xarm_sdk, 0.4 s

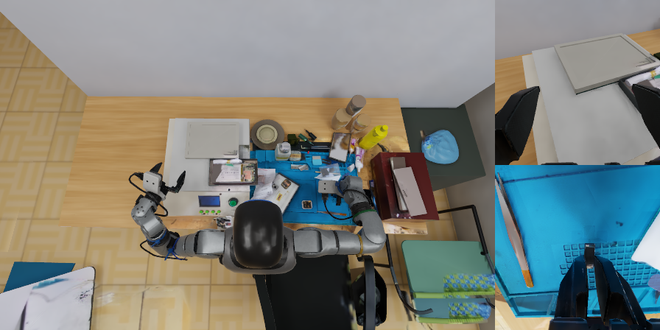R 183 -324 29, -1 0 -100, 99 -15 -1, 8. L 233 278 228, 89 -35 -28, -36 -93 3, 82. Camera -11 41 1025, 31 -1 -95, -1 -100 1
right.set_servo_cartesian([182.8, -324.2, 29.2, -179.2, 0.2, 81.5])
right.set_gripper_position(81)
left.set_servo_cartesian([233.5, 278.4, 227.7, 172.9, -73.7, -14.1])
left.set_gripper_position(850)

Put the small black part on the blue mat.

right.set_servo_cartesian([186.0, -320.7, 29.5, -179.2, 0.0, 82.7])
right.set_gripper_position(8)
